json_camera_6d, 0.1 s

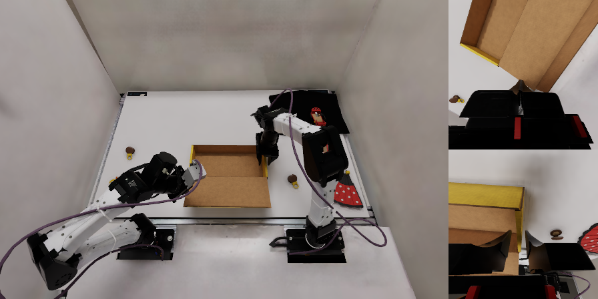R 167 49 1025, -5 51 86, 100 4 3, 30. L -133 138 858, 55 9 83, 46 80 -40, 0. Camera 946, -2 -54 -84
{"right": {"position": [0.167, 0.049, 1.025], "rotation": [0.018, -0.861, 0.508, 0.999, 0.039, 0.031], "gripper": 0.030}, "left": {"position": [-0.133, 0.138, 0.858], "rotation": [0.694, -0.599, -0.399, 0.460, 0.795, -0.395], "gripper": 0.000}}

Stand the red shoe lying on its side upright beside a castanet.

{"right": {"position": [0.173, 0.040, 0.982], "rotation": [0.021, -0.893, 0.449, 0.997, 0.052, 0.059], "gripper": 0.030}, "left": {"position": [-0.134, 0.136, 0.860], "rotation": [0.687, -0.607, -0.400, 0.466, 0.790, -0.398], "gripper": 0.000}}
